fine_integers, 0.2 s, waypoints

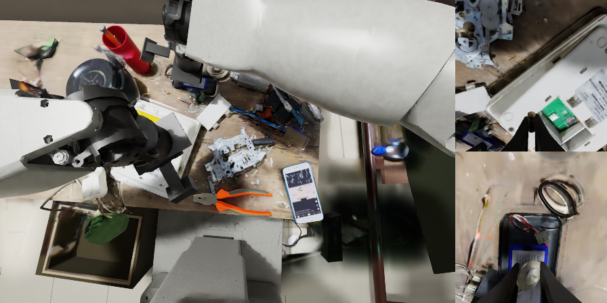R 573 91 27, 4 24 -97, 99 -10 1, 19. L 365 84 119, 2 0 -100, -56 83 -1, 6. Camera 328 -53 514, 10 5 -99, 7 -100 -4
57259,9088,2743,-22092,-19919,-2855,1943,36510,8432,11927,-9220,29836,-29,585

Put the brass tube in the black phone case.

57248,9083,2742,-22094,-19917,-2846,0,36695,8520,12050,-9185,29750,-95,0
